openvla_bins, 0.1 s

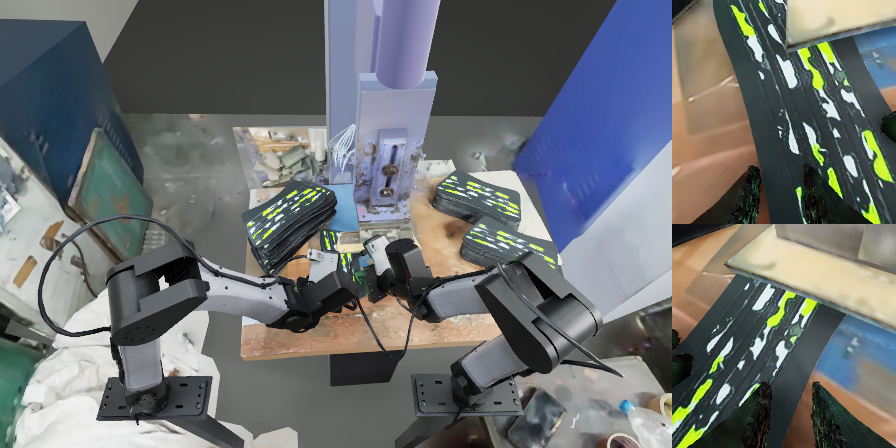R 63 117 939, -54 -7 84, 79 -38 48, 25. L -19 136 926, 19 -17 97, 98 13 -17, 25. Camera 853, 0 -57 -82

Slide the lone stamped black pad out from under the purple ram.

129 131 126 128 128 127 65 129 130 126 128 128 127 67
